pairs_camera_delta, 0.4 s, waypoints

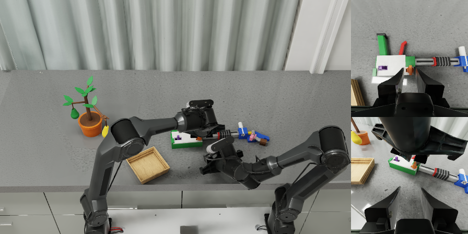R 126 134 1307, -40 -17 90, 88 -35 32, 41. L 86 55 1362, -4 26 97, 100 -4 5, 25. Camera 1065, 0 -71 -70

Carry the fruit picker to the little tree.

R: position x=-1 y=-8 z=-8 rotation rx=+0.9 ry=-1.0 rz=+0.3 grip=+1 | L: position x=-93 y=-7 z=-59 rotation rx=+0.0 ry=+0.6 rz=-0.5 grip=+1
